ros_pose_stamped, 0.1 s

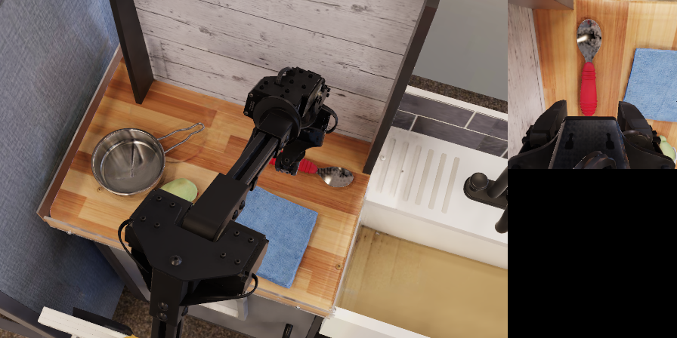R 367 -28 71, 1 1 -100, -100 -4 -1, 51. Camera 10 -98 873, 36 12 -92, 33 -94 0
pose: {position: {x: 0.3673, y: -0.0276, z: 0.0709}, orientation: {x: -0.721, y: 0.693, z: -0.001, w: 0.005}}
gripper: {position: 0.0506}

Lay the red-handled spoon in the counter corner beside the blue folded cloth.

pose: {position: {x: 0.3544, y: -0.0319, z: 0.0804}, orientation: {x: -0.716, y: 0.698, z: 0.007, w: 0.001}}
gripper: {position: 0.0508}
